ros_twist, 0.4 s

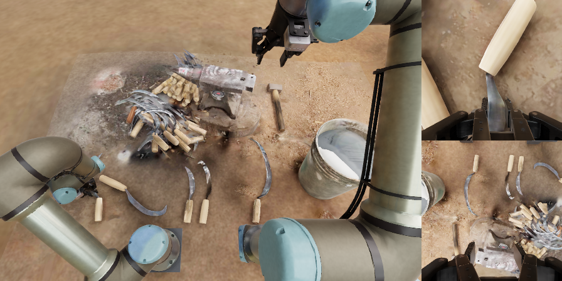R 399 -114 805, 23 5 -97, 0 100 5, 58. L 294 683 31, 2 -19 -98, -62 77 -16, 26. Camera -87 48 1197, 52 0 -86, -1 -100 0

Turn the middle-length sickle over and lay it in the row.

right_twist: {linear: {x: 0.000, y: 0.000, z: 0.000}, angular: {x: 0.00, y: 0.00, z: 0.00}}
right_gripper: {position: 0.058}
left_twist: {linear: {x: 0.000, y: -0.001, z: 0.152}, angular: {x: 0.00, y: 0.01, z: -0.13}}
left_gripper: {position: 0.000}
